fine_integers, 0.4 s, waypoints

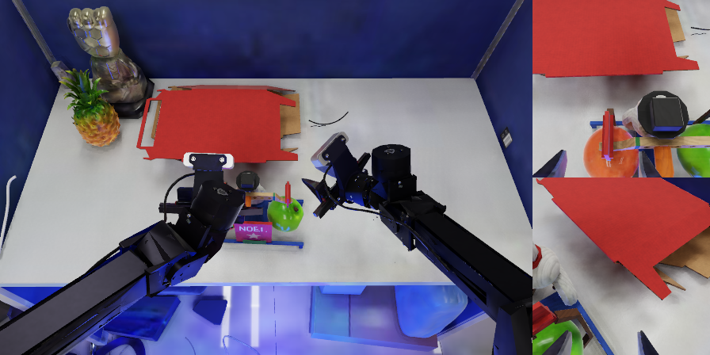R 420 -131 161, 61 63 -47, 72 -69 1, 39. L 367 58 212, 80 -10 -59, -12 -99 0, 43. Camera 4 -4 846, 52 -4 -85, -7 -100 0
42037,-13052,16139,-22044,-9577,-13270,3869,36705,5810,21155,27416,-1678,13952,4329

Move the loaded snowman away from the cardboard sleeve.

43895,-13622,15262,-20481,-11501,-12273,4630,36374,683,21128,27501,-1431,13938,4404
